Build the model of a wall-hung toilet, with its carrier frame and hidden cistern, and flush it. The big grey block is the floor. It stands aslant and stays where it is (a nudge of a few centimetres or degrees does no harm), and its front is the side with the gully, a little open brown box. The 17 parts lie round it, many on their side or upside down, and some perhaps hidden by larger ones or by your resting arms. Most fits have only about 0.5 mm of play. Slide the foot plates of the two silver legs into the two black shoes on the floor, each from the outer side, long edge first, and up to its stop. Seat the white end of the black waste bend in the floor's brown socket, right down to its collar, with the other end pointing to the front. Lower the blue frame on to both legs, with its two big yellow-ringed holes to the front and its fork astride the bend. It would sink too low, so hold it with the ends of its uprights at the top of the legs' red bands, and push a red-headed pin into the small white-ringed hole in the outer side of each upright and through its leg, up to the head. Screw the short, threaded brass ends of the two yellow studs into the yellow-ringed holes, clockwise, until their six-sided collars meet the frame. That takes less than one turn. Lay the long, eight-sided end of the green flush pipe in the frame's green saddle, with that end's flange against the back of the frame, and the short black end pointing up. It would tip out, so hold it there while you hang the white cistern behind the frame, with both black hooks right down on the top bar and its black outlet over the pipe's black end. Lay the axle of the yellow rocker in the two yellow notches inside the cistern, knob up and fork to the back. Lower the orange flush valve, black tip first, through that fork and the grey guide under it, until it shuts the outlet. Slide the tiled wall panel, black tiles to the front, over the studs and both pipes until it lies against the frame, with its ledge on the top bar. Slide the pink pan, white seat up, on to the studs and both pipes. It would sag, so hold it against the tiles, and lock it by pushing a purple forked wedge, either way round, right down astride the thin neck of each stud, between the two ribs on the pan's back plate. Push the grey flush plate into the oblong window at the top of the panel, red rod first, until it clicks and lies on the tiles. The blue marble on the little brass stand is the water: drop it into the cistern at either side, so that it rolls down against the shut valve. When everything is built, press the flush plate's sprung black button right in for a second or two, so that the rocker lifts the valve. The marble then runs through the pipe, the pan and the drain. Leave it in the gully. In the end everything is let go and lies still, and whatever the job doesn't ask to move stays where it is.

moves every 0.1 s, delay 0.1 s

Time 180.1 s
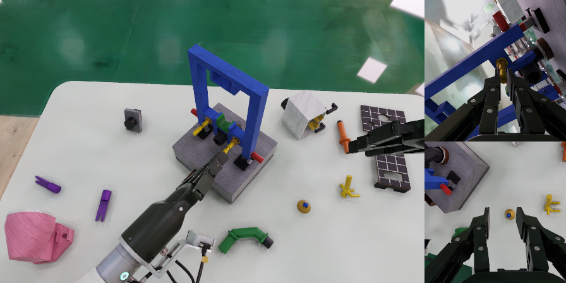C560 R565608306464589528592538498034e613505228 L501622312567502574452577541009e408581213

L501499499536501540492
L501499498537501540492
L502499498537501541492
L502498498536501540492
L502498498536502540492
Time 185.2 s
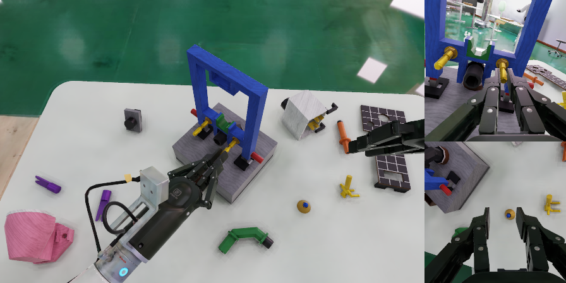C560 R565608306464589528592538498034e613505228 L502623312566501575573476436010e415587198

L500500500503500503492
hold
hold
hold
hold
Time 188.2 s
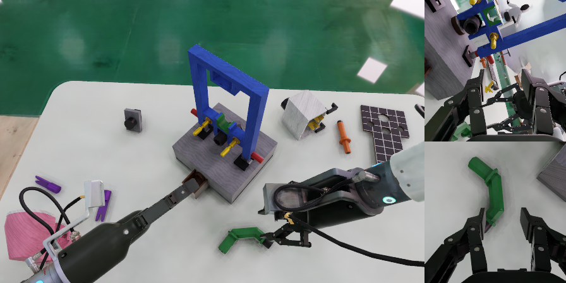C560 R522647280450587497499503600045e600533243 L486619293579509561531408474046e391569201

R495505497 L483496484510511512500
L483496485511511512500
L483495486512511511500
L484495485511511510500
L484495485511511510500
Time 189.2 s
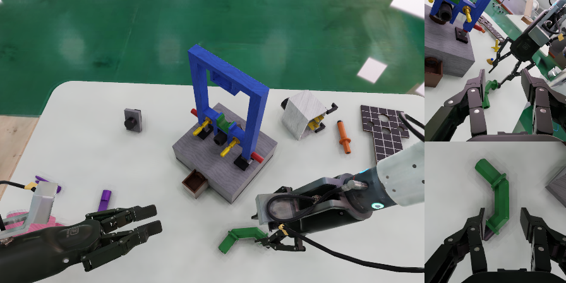C560 R520649279450587496494501600045e599535244 L471615277592521534539440430046e382555210

L496497496504504503500
L496498496503504502500
L495498495504504502500
L497498495504504502500
L496499494504504502500
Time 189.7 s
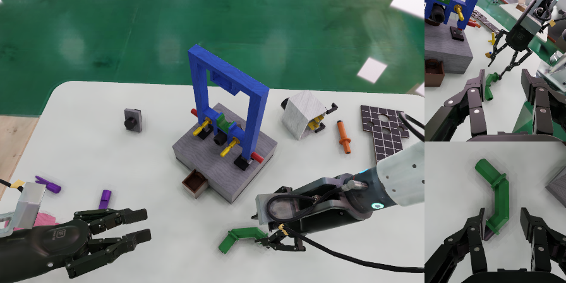C560 R519649279450587496494501600045e599535244 L468614274593523528536449422046e382554213

L495499495504504502500
L497498495504504502500
L499498498502503501500
hold
hold
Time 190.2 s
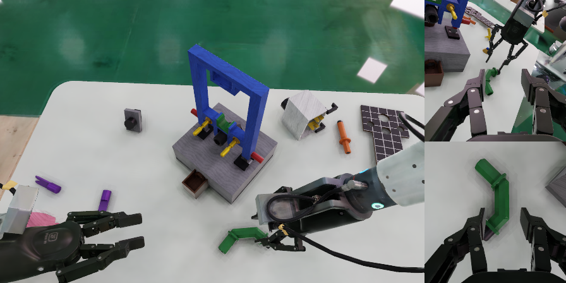C560 R519649279450587496494501600045e599535244 L466613272594525524533454418046e382553215

hold
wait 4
R496507499
R492514499
R493512499
R494511498501499500500
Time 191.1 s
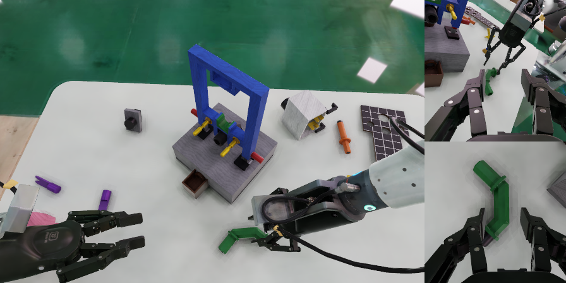C560 R518652279450586496494501600045e597537245 L466613272594525523533454418046e383554216

R495510500
R495510498
R497508499
R498507499
R498507500
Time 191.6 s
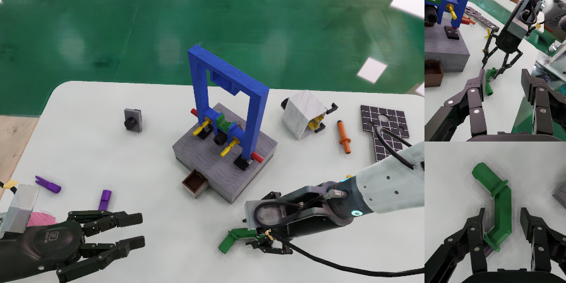C560 R515656278450586496493500600045e596540245 L466613272594525523533454418046e383554216

R497508500
R496508499
R497506499
R499503499500500500464
R501501500500500500464
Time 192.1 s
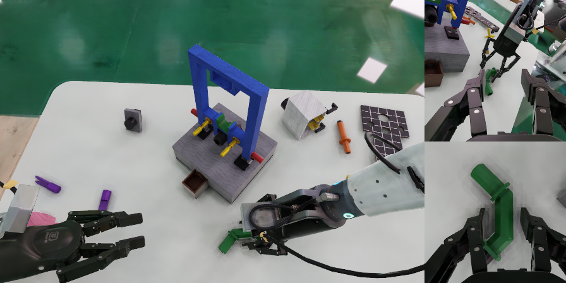C560 R513659278450586496493500600040e594542246 L466613272594525523533454418046e383554216

R501500500500500500475
R501500501500500500488
R501500500500500500488
R501500500500500500488
hold
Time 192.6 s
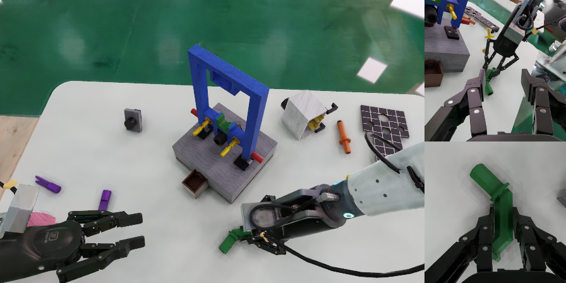C560 R514659278450586496493500600022e594541246 L466613272594525523533454418046e383554216

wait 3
R500488500
R500476500
R497466502497504500490
R494463502493508499490
R489465501490510500490
R485470501489511500490
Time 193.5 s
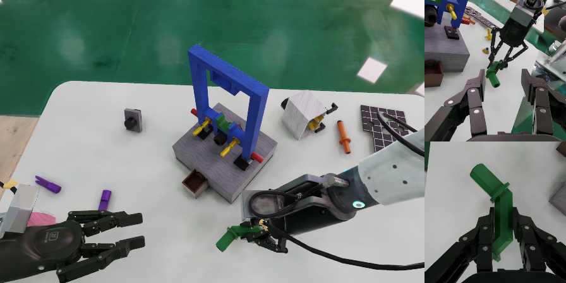C560 R512646277449586493502509600022e595534248 L466613272594525523533454418046e383554216

R485473500487512500490
R484472499487511500490
R484472498487511499490
R483472498488511499490
R484473499488512498490
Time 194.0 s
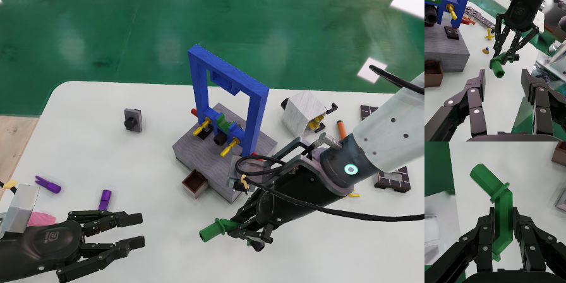C560 R505632276448584485524532592022e589526254 L466613272594525523533454418046e383554216

R485473498487512498490
R483473498488510498490
R483475497488510498490
R485484497493505499490
R489492498
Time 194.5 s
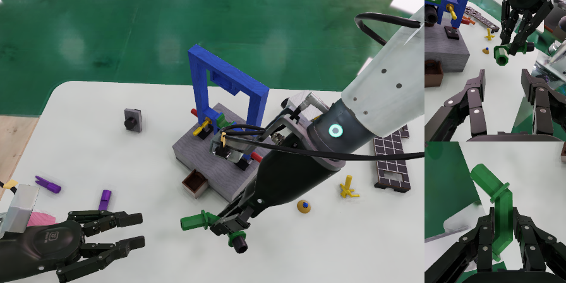C560 R498620275446581478543549576022e581520258 L466613272594525523533454418046e383554216

R492497498499500499490
R492497498
R492497498e498503501
R492497498500501500490e499503501
R496499497
